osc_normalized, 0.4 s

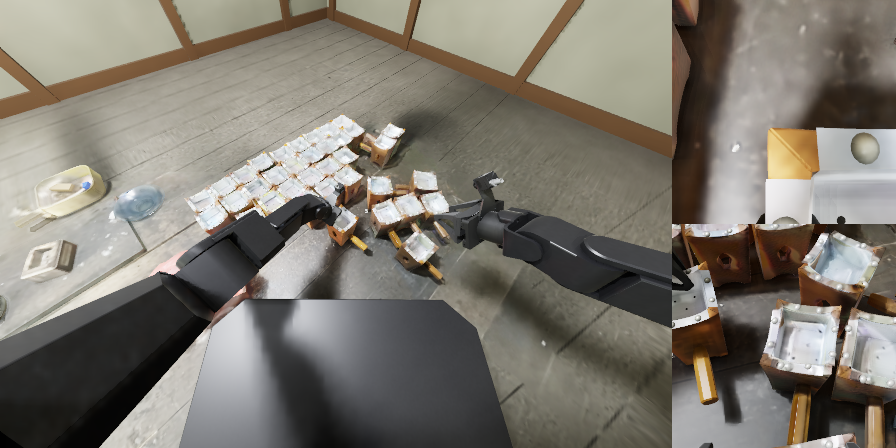R 472 -236 375, 68 40 -62, 51 -86 0, 44. L 631 22 124, 37 -41 -83, -68 -73 6, 11. Base. Camera 216 25 769, 50 -1 -87, 0 -100 1

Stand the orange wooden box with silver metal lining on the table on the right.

[0.000, 0.000, 0.000, 0.000, 0.000, 0.000, 0.08, 0.010, -0.003, 0.010, 0.000, 0.000, 0.000, 1.00, 0.000, 0.000, 0.000]
